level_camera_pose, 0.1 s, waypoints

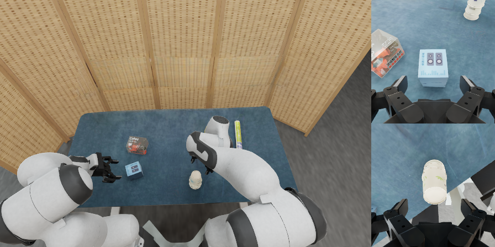R 71 992 413, -23 94 -25, 74 0 -68, 85. L -367 1056 427, 66 71 26, 37 0 -93, 85. Camera 1185, 0 82 57, 100 0 0
R518748353477594475574500432085 L408764357566571526537500407085

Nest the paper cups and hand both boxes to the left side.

R518748353477594475573500432085 L408764357566571525536500407085
